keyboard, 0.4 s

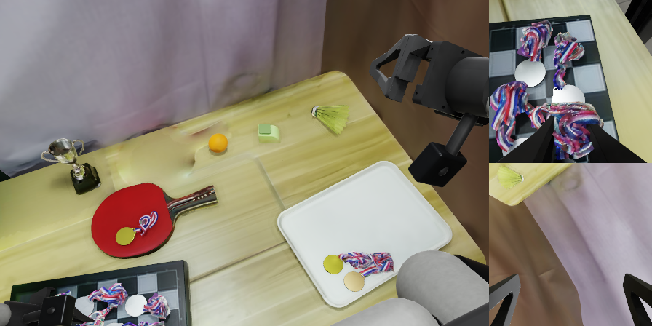R 198 376 367, -34 61 71, -90 -43 -6, 89. L -263 739 146, 71 71 3, 4 0 -100, 25. Camera 825, 0 84 54, 100 0 0

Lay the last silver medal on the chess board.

L> a24 f29 s8 x4
